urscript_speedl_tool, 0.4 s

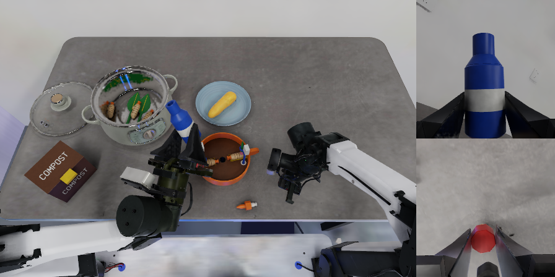R 218 704 232, -17 99 0, 36 6 93, 22. L -43 425 250, 23 -30 93, 77 -53 -36, 38. Camera 739, 0 88 47, 100 0 0

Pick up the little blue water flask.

speedl(in_tool([0.000, 0.001, 0.003, 0.00, 0.00, 0.00]), a=5) # right
rq_move(255) # right
speedl(in_tool([0.008, 0.001, 0.000, 0.00, 0.02, -0.04]), a=5) # left
rq_move(255) # left
